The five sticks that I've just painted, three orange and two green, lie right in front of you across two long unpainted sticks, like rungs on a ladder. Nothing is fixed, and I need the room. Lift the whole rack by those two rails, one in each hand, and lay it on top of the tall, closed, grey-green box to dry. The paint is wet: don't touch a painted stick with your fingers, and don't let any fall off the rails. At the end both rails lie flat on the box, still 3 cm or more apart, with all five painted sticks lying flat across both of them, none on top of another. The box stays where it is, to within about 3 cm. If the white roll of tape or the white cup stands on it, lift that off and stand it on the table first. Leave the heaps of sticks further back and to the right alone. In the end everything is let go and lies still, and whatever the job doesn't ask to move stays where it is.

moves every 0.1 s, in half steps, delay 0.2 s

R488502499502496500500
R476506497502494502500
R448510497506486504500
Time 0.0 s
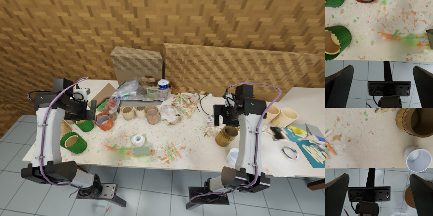C551 R582653344503587548600500495087 L406652352500587550600500499087

R423510492510480503500
R429500492514484503500
R429498492516484505500
R428502496516486507500
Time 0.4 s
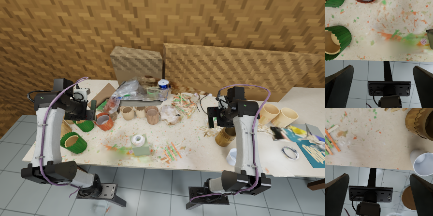C551 R574657344497588548600501505087 L406652352500587550600500499087

R416508496514482507500
R436502499512486505500
R438502501514488507500
R432504500514488507500
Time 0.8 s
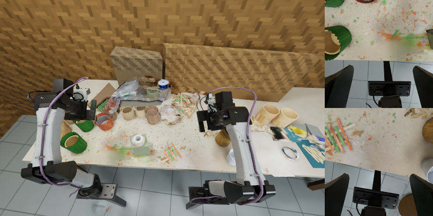C551 R560659342487585551598503519087 L406652352500587550600500499087

R418508496516482507500
R438500499514488505500
R442498503516490507500
R436500503516490507500
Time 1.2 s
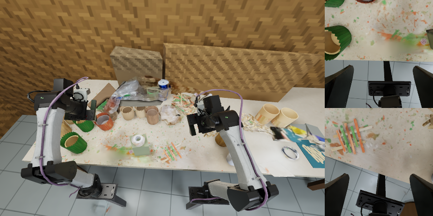C551 R547662341479583552595505531087 L406652352500587550600500499087

R420506500516484507500
R438500501514488507500
R440498505516490507500
R434500505516490509500
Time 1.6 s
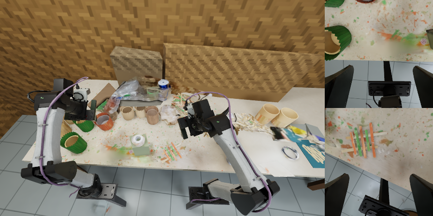C551 R536665340471581552591506541087 L406652352500587550600500499087

R418502502518484509500
R436498503516488509500
R436496507516490509500
R430500508516488509500
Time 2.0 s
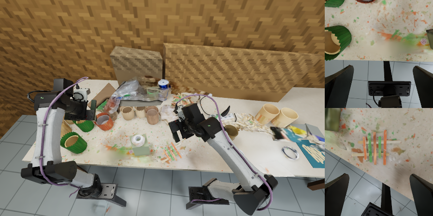C551 R525668339463577552586506551087 L406652352500587550600500499087

R414506504516482509500
R432506508512488507500
R431510514512488507500
R425512512512486507500
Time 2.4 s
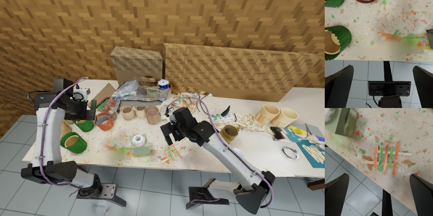C551 R514669337455573552580506560087 L406652352500587550600500499087

R410516507512482507500
R428512508510486507500
R428510510512486507500
R422508510514484509500
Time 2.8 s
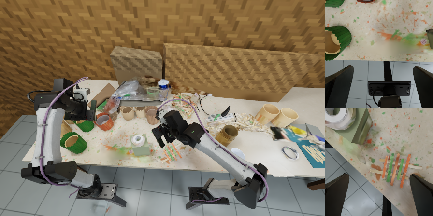C551 R502672337449570549573506568087 L406652352500587550600500499087

R410510507514480509500
R426512506512482505500
R436508507512484505500
R442502507512486505500
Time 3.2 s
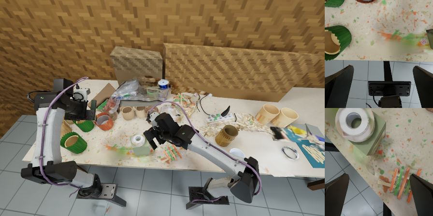C551 R493674337443567547568506573087 L406652352500587550600500499087

R444500505512486505500
R450500505512486505500
R456496506512488505500
R462494506510488505500
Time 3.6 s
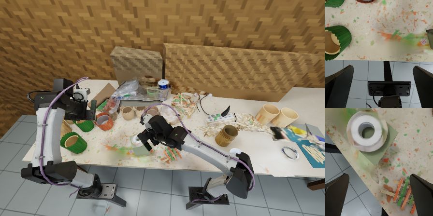C551 R485677337440566545563505578087 L406652352500587550600500499087

R464496506508490506500
R466496504508490506500
R466494504508490506500
R464492502508490506500
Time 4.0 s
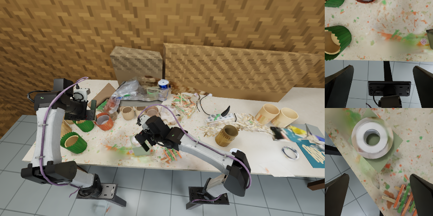C551 R481677337437564545560503580087 L406652352500587550600500499087

R470494502506490504500
R474492501506492504500
R480488503506492504500
R480484503506494506500
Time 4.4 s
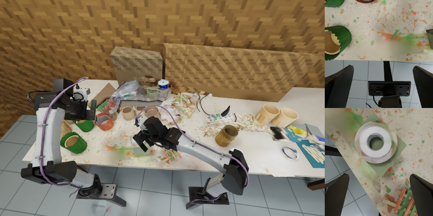C551 R479678337437564544559502581087 L406652352500587550600500499087

R480484503506494506500
R480484503506494506500
R484486503504494506500
R488488503504496504500
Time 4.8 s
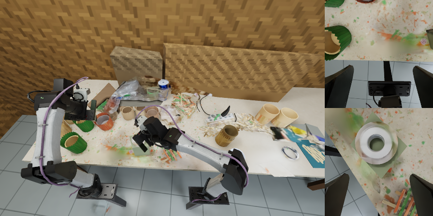C551 R479678337436563544558502581087 L406652352500587550600500499087

R492488502
R496492502
R498496500
hold
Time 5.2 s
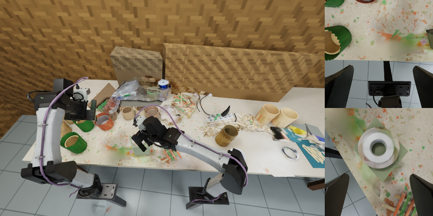C551 R477677338434561544556501583087 L406652352500587550600500499087

hold
R496512502
R492522504
R486540509
R484554509
R490554507
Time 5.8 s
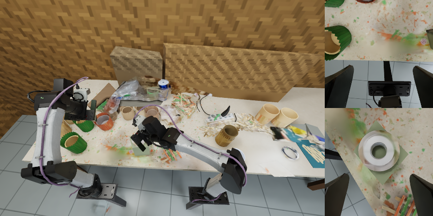C551 R475678338433560544556501583087 L406652352500587550600500499087

R494556502
R496550502
R496548502
R500548502
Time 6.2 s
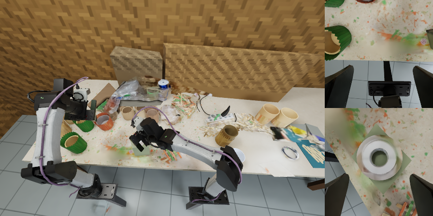C551 R472683340433559544556501583087 L406652352500587550600500499087

R502544500
R504542500
R504542500
R504544498496502496500
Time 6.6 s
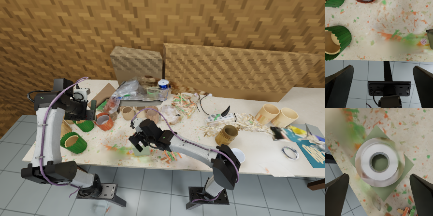C551 R471686341433559544556501583087 L406652352500587550600500499087

R506544498496502494500
R508538496496502494500
R510532495496502494500
R512530493496502496500
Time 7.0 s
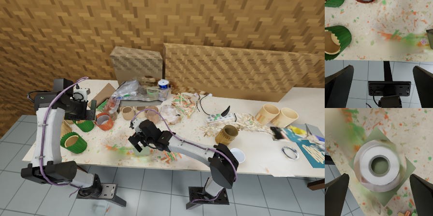C551 R470688342432559545556501583087 L406652352500587550600500499087

R512530493496502494500
R514530493496502494500
R514528493496502494500
R512526495496502494500
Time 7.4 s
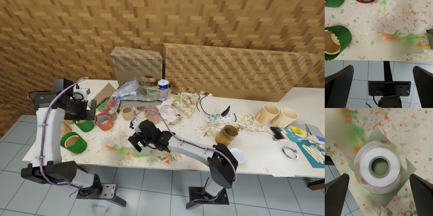C551 R470689342432559545556501583087 L406652352500587550600500499087

R508514498
R504506500
R504504500
R502504498
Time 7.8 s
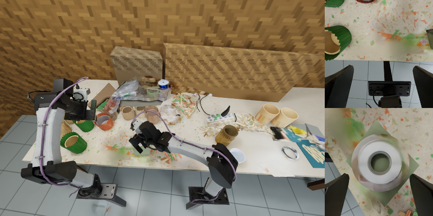C551 R471691341434561544556501583087 L406652352500587550600500499087

R502504500
R502504500
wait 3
R492488506502500504500
R481472513504500508500
R473476517504500508500
R465476524504500508500
R461472526505500510500
R459470526507500510500
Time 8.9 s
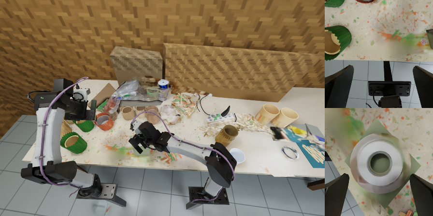C551 R470693341434562543556501583087 L406652352500587550600500499087

R465468524507500510500
R469466522507500512500
R481478513504500508500
R492490506502500504500
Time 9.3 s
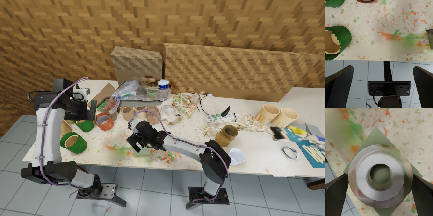C551 R467695343435562543556501583087 L406652352500587550600500499087

R492488506502500504460
R492488506502500504460
R492488506502500504460
R492486504502500504460
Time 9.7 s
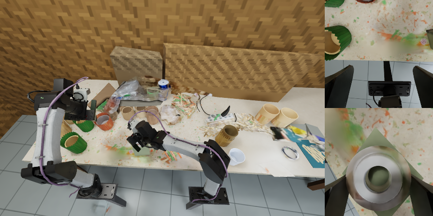C551 R467695344435562543556501583080 L406652352500587550600500499087

R492488504502500504460
R492488504
R492488504
R492480504
R492472504
R494456504
R496444502
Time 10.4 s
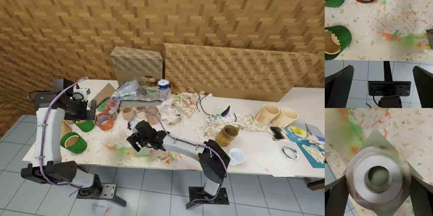C551 R466695344435562543556501583080 L406652352500587550600500499087

R502446500
R506454498
R510472493
R512480493
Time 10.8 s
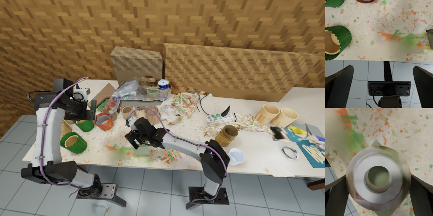C551 R464688345433560544556501583080 L406652352500587550600500499087

R510484493
R508482496
R506480498
R506478498
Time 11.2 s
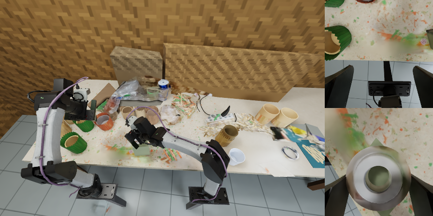C551 R465688345434562543556501583080 L406652352500587550600500499087

R504478498
R504480498
R504482498
R502484500
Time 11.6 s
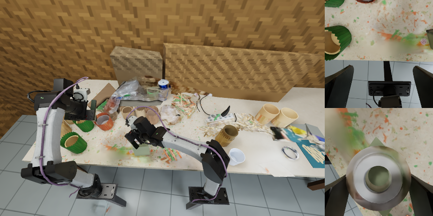C551 R465688344435562543556501583080 L406652352500587550600500499087

R502484500
R500484500
R500490500
R500496502
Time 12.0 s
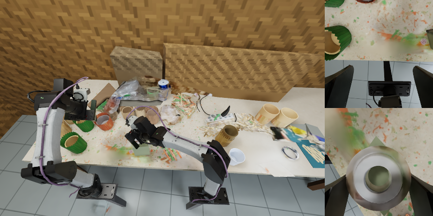C551 R466687344434562543556501583080 L406652352500587550600500499087

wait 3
R509510510
R519516519
R538516534500502500490
R557516549500506500490
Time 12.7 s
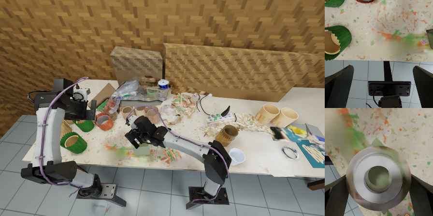C551 R466686345434561544556501583080 L406652352500587550600500499087

R569514557502508500490
R569510559504506502490
R557510547504502502490
R549520550506502500490
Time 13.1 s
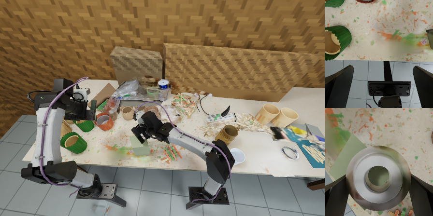C551 R476686354437561548562503578080 L406652352500587550600500499087

R547532554506504500490
R541538548
R541548552508504502490
R539556556510506503490
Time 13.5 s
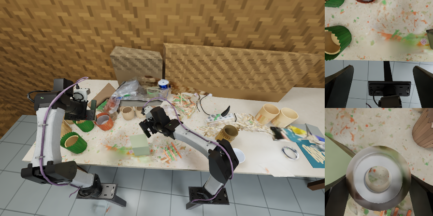C551 R485687362440560553567503574080 L406652352500587550600500499087

R524552541508502504490
R520564535508502504490
R516582533508502502490
R515590525
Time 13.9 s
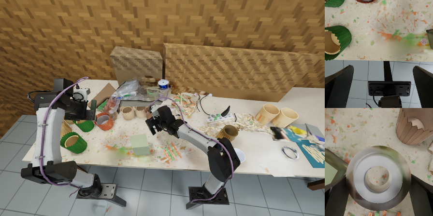C551 R491690368441557557571502570080 L406652352500587550600500499087

R521602527504502498490
R523608525502502498490
R523608523
R525614517500502494490
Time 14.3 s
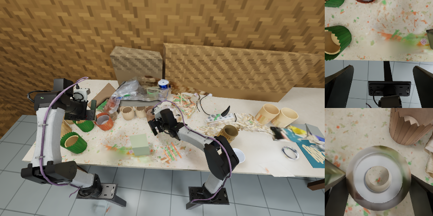C551 R493699372442554561573502568080 L406652352500587550600500499087

R525614513498500494490
R520602507498500494490
R522600501496500492490
R520596495496498492490
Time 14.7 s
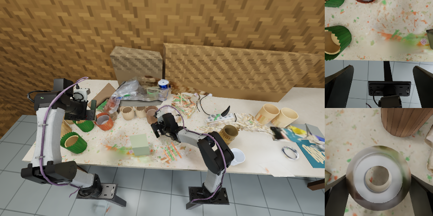C551 R497711374444556562575503566080 L406652352500587550600500499087

R518586493496498492490
R517584485493498490490
R513578481493498490490
R513570481494498492490
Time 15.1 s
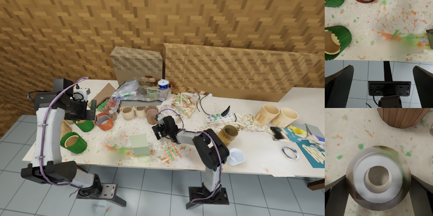C551 R498720374446558561576503565080 L406652352500587550600500499087

R513568481491498490490
R515564481491498490490
R509544487494498492490
R506526496498498494490
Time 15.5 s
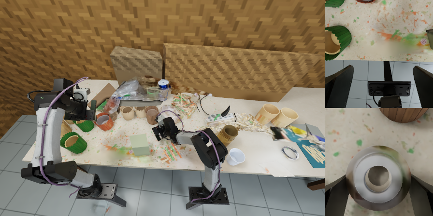C551 R499723374446559560576503565080 L406652352500587550600500499087

R506526496498498494514
R506528494498498494508
R506526494498498494507
R506526496498498494500
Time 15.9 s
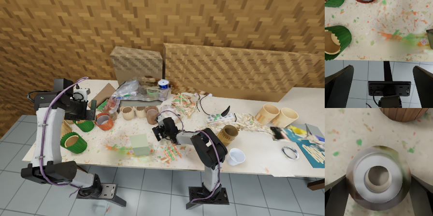C551 R499723374446559560576503565083 L406652352500587550600500499087

R508526496498498494500
R508528496498498494500
R506526496498498494500
R506526494496498494500
R504524494496498494500
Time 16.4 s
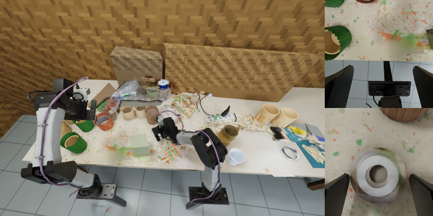C551 R499723374446559560576503565086 L406652352500587550600500499087

R504518496
R504510496
R502504498
R502504498
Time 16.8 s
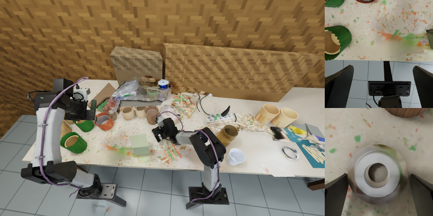C551 R499725373447561559575502566086 L406652352500587550600500499087

R502502498
R502502498
R502502498
R502504496
R502502498
R502502498
R502502498
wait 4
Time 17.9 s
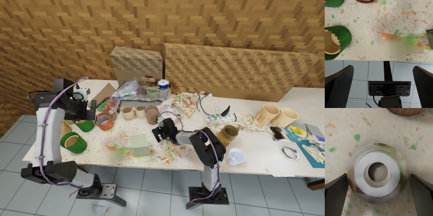C551 R499726373447561559575502566086 L406652352500587550600500499087

hold
R504496496 L510506495500502500500
R507492490 L518512491502506500500
R519476477 L541524482504512498494
R530462464 L561526475510518497494
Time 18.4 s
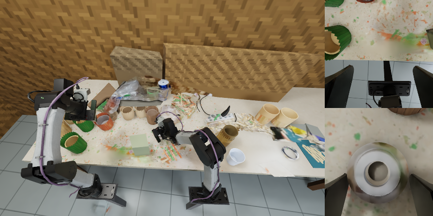C551 R500726373447561559575502566086 L407654352501588548600500498087

R526456469 L549512481514514497500
R525442477506496504500 L551510483518514495493
R527442477506494504500 L555518487518514495494
R534448468502492500500 L567528482514518493500
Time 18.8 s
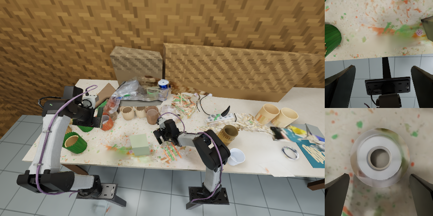C551 R502723369448563558575502566086 L414659347506588548599500489080

R530454468500484500495 L573526480516518493494
R527462471500476500495 L571526484518516493494
R526474469498472498500 L569526482518516493500
R524484467498466498495 L567526484518514493493
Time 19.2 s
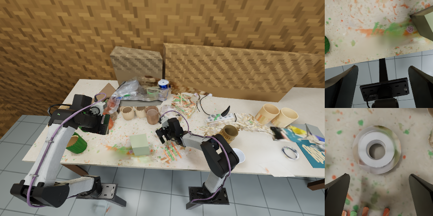C551 R506716367446562557573501569083 L425665341514586549597498477072

R520488467500462498495 L567526486518514491494
R516488469500460498500 L565526487516514491500
R517488471502458498494 L567526486516512491494
R515484471502458500494 L569526488518512491494
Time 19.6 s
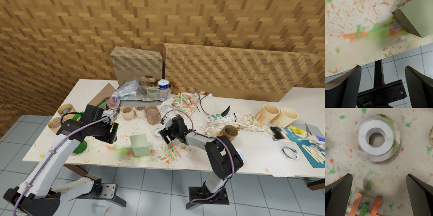C551 R511717364440565547562500579077 L438673335524584549593496462064

R511478477504458502500 L569526488518512491500
R509474482504458502495 L567526488517512489493
R507472484504456502495 L569524488517512489493
R509476482504456502500 L569522488517512489500
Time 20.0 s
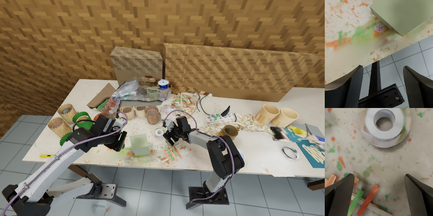C551 R515718361435567536549500587071 L447680330530582549588496452057

R511486475500456502494 L574522490517512487494
R513494471496456500495 L576524490517512487494
R513500471496458500500 L574522490517510485500
R514502469494458500495 L578522490515512485494
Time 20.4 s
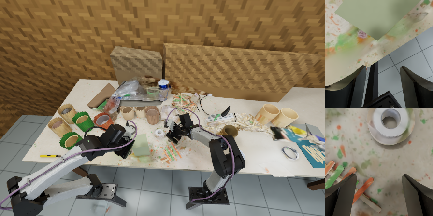C551 R517715361431567526532497595064 L458687324537580547581497441048

R516502465494456500495 L580524492515512485494
R516500467494458500500 L580526494513512487500
R516500465492458500494 L582530500513512487500
R516500463492458500494 L586530506513512485500
